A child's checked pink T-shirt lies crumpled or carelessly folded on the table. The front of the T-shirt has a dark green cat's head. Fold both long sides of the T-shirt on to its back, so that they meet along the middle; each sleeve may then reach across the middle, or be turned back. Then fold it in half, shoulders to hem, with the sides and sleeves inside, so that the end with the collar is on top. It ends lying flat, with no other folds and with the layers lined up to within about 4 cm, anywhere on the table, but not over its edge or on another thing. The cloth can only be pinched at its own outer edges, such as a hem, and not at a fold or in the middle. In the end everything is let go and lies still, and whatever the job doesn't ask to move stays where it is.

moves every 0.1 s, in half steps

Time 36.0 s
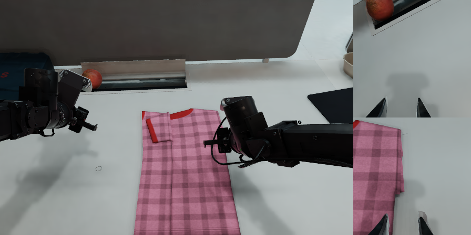C545 R535637367501569573600493505031 L432622377501568573590531470031

R482500497 L500504524504520496500
R484502497 L502504520504518496500
R486500499 L504502520504518496500
R488500499 L504500520504518496500
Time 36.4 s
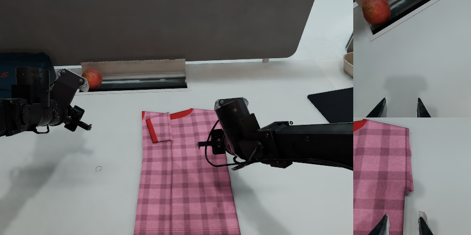C545 R532638367501569573600493505031 L430623379506568573587532463031

R488500499 L504500520504516498500
R492500499 L507500515504514498500
L511502509502510496500
L514502507502508494500
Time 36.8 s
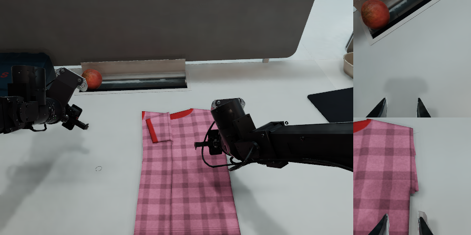C545 R530638367501569573600493505031 L429623381509568573586532460031

L512500507502506494500
L512500507502506496500
L512500507502506496500
L508500505
